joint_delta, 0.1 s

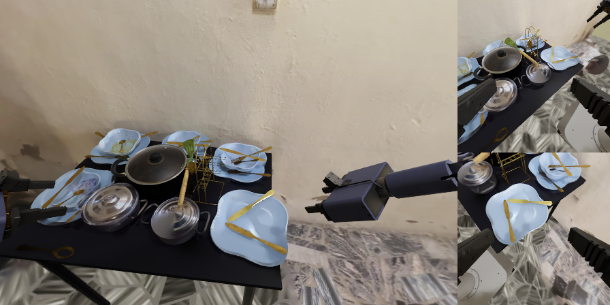R joints -16 78 90 -117 40 111 -20, 675 -231 218, 43 42 -80, 69 -72 -1, 82. L joints 3 61 -76 -124 -59 91 -5, 596 336 321, 58 -58 -57, -70 -71 0, 82. Base. Camera 359 1 626, 78 0 -63, 0 -100 0

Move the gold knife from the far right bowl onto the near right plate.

B510497504
